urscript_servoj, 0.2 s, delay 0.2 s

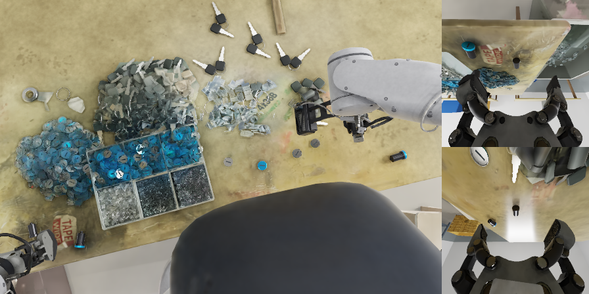R joints -149 43 136 -110 -10 -23 77, 353 -307 68, -4 -33 -94, 100 -9 -1, 121. L joints 98 49 -36 -136 149 -2 -13, 193 455 68, 32 3 -95, -9 100 0, 121. Camera 187 30 920, 17 -3 -99, -18 -98 0
servoj([-2.5959, 0.7572, 2.3687, -1.9216, -0.1722, -0.4046, 1.3448]) # right
rq_move(0) # right
servoj([1.7146, 0.8554, -0.6212, -2.3798, 2.6090, -0.0337, -0.2304]) # left
rq_move(0) # left

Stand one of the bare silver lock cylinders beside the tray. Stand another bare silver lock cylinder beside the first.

servoj([-2.6283, 0.7694, 2.3020, -1.9022, -0.2411, -0.3749, 1.2545]) # right
rq_move(152) # right
servoj([1.7834, 0.7313, -0.7005, -2.3193, 2.5944, -0.1203, -0.2255]) # left
rq_move(153) # left
